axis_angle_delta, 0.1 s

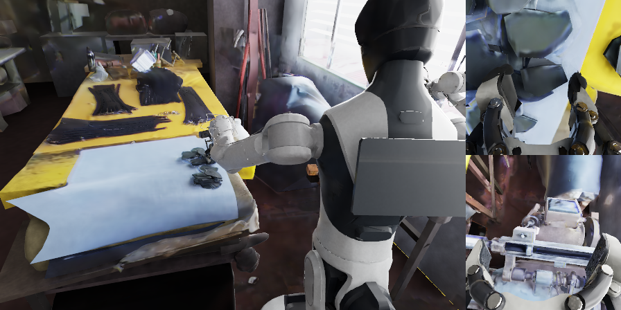R 458 -350 366, 78 22 -59, 27 -96 0, 120. L 584 473 22, 36 20 -91, 47 -88 -1, 61. Camera -663 422 780, 86 -3 -51, -4 -100 1

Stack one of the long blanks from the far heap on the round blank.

left position: 0.0 0.0 0.0; rotation: -0.99 -0.09 -0.06 0.2; gripper: 4.1
